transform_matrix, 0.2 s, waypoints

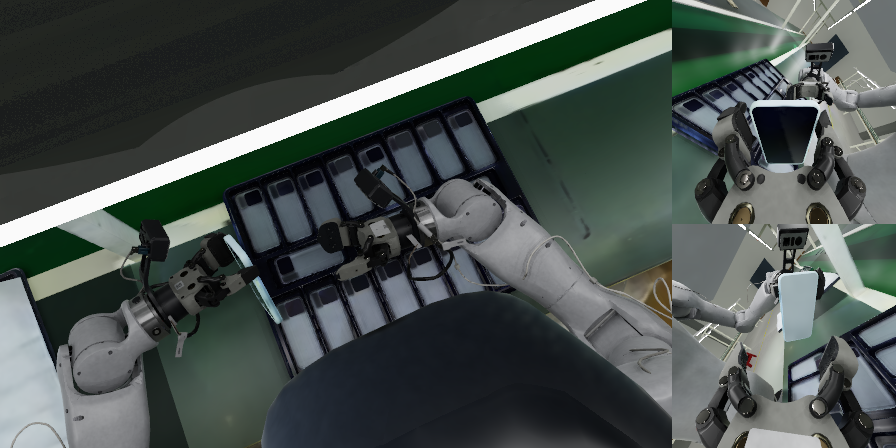R 333 -26 219, 5 100 7, 72 1 -70, 104. L 383 96 231, 24 -96 -10, -72 -25 65, 87. Camera 191 18 1015, 23 -9 -97, -39 -92 0
right matrix: 0.695 0.718 0.051 0.333 -0.082 0.009 0.997 -0.026 0.715 -0.696 0.065 0.219; gripper: 0.104
left matrix: 0.654 -0.716 0.244 0.383 0.088 -0.248 -0.965 0.096 0.751 0.652 -0.099 0.231; gripper: 0.087

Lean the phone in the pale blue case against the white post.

right matrix: 0.696 0.716 0.060 0.333 -0.085 -0.001 0.996 -0.038 0.713 -0.699 0.060 0.218
left matrix: 0.593 -0.651 0.474 0.398 0.114 -0.515 -0.850 0.145 0.797 0.558 -0.231 0.211; gripper: 0.062
